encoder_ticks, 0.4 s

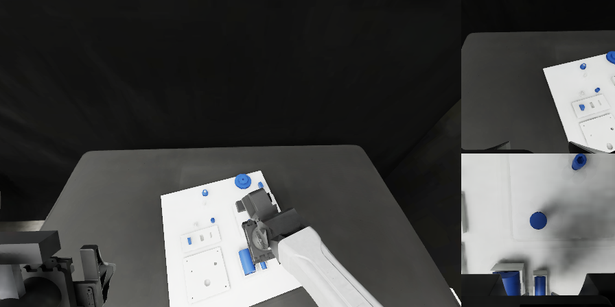R joints 20 121 96 -53 1 7, 382 -107 39, 19 5 -98, 22 -98 0, 28. L joints -1 72 72 -40 0 1, 341 243 228, 76 -2 -65, -3 -100 0, 74. Camera 269 -7 642, 63 -4 -77, -6 -100 1
2280,3423,3135,1441,2064,2132,28,2034,2868,2865,1589,2051,2056,74

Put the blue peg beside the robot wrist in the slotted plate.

2262,3412,3254,1372,2057,2110,28,2034,2868,2865,1589,2051,2056,74
